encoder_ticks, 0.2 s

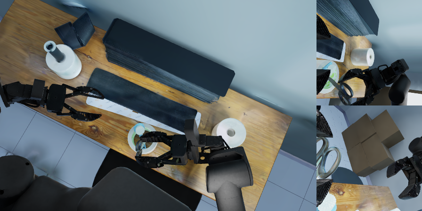R joints 1 -23 32 -113 -9 38 76, 177 80 163, -40 88 -25, 83 24 -50, 69. L joints 120 83 60 -107 43 -46 -28, 238 250 217, 32 -89 -34, -94 -34 0, 50. Camera 161 6 1133, 17 9 -98, 44 -90 0
2063,1789,2415,760,1945,2485,2908,69,3416,2996,2729,835,2542,1520,1724,50

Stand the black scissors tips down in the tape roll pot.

2063,1793,2422,782,1949,2466,2909,29,3416,2996,2729,835,2542,1520,1724,50
